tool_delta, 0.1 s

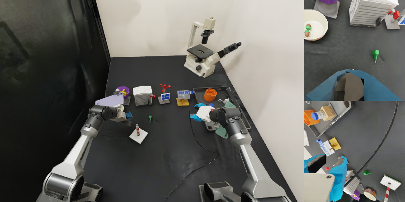R 234 650 481, -7 77 63, -49 53 -69, 40. L -148 691 495, 21 80 57, 96 -28 4, 40. Camera 858, -1 75 66, 100 1 0

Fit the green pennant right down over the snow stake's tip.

R489509514498503513501 L512481461492511494501
